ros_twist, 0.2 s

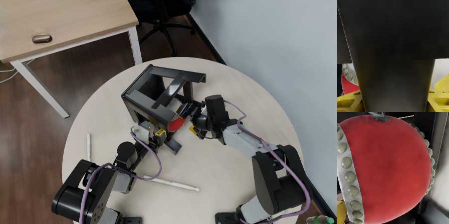R 375 -47 103, 45 62 -64, -35 -54 -77, 94. L 334 63 140, 82 -57 -7, -56 -82 13, 40. Camera -34 17 889, 50 0 -87, -4 -100 -2

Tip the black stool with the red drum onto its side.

right_twist: {linear: {x: -0.014, y: -0.018, z: -0.006}, angular: {x: 0.02, y: 0.01, z: 0.01}}
right_gripper: {position: 0.094}
left_twist: {linear: {x: 0.000, y: 0.000, z: 0.000}, angular: {x: 0.00, y: 0.00, z: 0.00}}
left_gripper: {position: 0.000}
